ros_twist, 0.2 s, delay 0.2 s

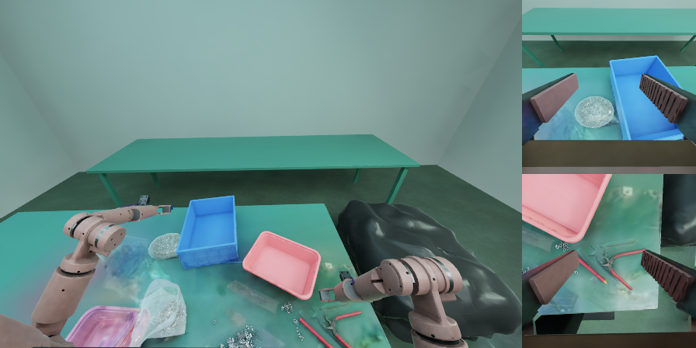R 324 -230 148, 30 0 -95, 0 -100 0, 81. L 603 427 287, 82 0 -58, 0 -100 0, 81. Base. Camera 51 0 786, 85 2 -53, 1 -100 -2

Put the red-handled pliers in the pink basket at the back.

right_twist: {linear: {x: 0.000, y: 0.000, z: 0.000}, angular: {x: 0.00, y: 0.00, z: 0.00}}
right_gripper: {position: 0.081}
left_twist: {linear: {x: 0.000, y: 0.000, z: 0.000}, angular: {x: 0.00, y: 0.00, z: 0.00}}
left_gripper: {position: 0.081}
cmd_vel: {linear: {x: 0.017, y: 0.000}, angular: {z: 0.00}}
